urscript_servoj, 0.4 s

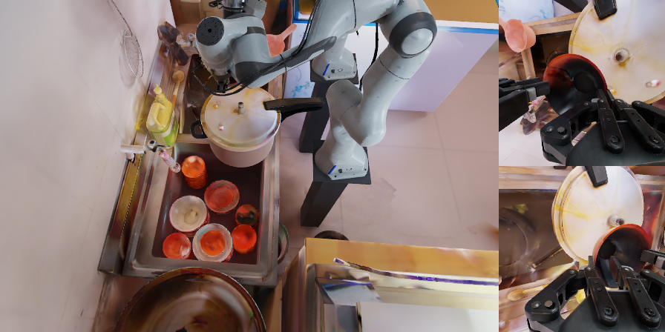R joints 15 -13 16 -124 24 121 22, 424 77 381, 3 37 -93, 5 93 37, 29. L joints 28 -22 -23 -129 -32 102 18, 437 187 369, -2 -38 -93, 6 92 -38, 7. Camera 314 939 1211, 2 -46 -89, -100 -7 1
servoj([0.2580, -0.2309, 0.2817, -2.1567, 0.4205, 2.1190, 0.3910]) # right
rq_move(172) # right
servoj([0.4859, -0.3927, -0.4034, -2.2533, -0.5642, 1.7798, 0.3128]) # left
rq_move(236) # left

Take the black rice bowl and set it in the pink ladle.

servoj([0.2627, -0.2250, 0.2926, -2.1956, 0.4180, 2.1911, 0.3919]) # right
rq_move(169) # right
servoj([0.4859, -0.3912, -0.4034, -2.2524, -0.5642, 1.7798, 0.3128]) # left
rq_move(255) # left
